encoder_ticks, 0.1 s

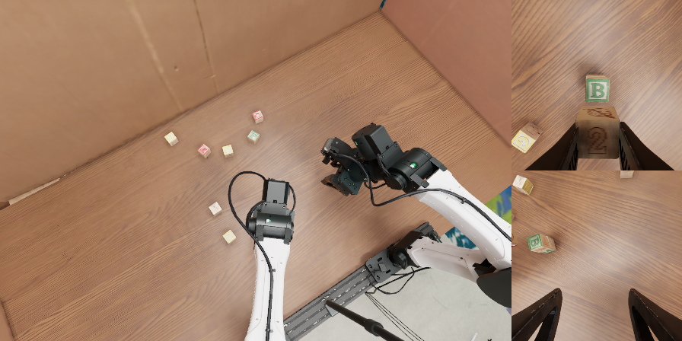R joints 8 73 62 -55 -17 -15, 290 -167 190, 40 33 -85, 46 -88 -12, 57. L joints -39 97 76 -54 2 3, 281 16 127, 16 -20 -97, -68 -73 4, 29. Camera 199 127 958, 26 -16 -95, -53 -85 0
2133,2878,2758,1419,1853,1881,57,1610,3153,2908,1431,2074,2082,29

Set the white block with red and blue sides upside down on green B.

2149,2853,2727,1421,1900,1787,56,1603,3160,2916,1428,2060,2099,18
